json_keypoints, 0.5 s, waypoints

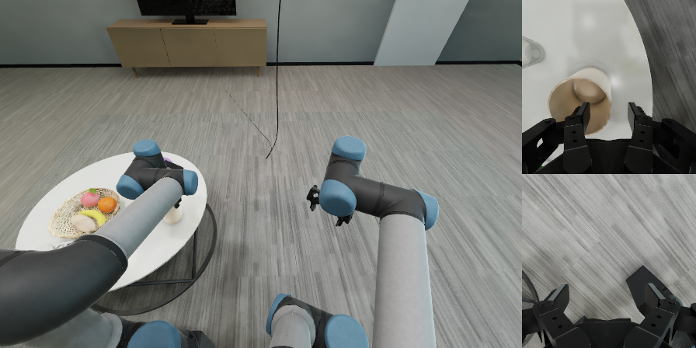R 323 -248 252, -1 -1 -100, -67 -74 1, 85. L 482 331 133, 0 -1 -100, -50 -87 1, 44. Camera -90 -20 881, 70 -2 -72, -3 -100 0
{"right": {"points": [323.8, -247.2, 371.7, 358.0, -209.3, 251.1, 287.3, -286.9, 252.4]}, "left": {"points": [482.6, 331.3, 252.9, 466.4, 302.7, 133.2, 498.2, 358.3, 132.7]}}

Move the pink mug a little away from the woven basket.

{"right": {"points": [323.8, -247.2, 371.6, 357.9, -209.2, 251.0, 287.2, -286.9, 252.3]}, "left": {"points": [480.8, 330.8, 218.5, 466.6, 306.0, 98.6, 494.3, 354.5, 98.3]}}
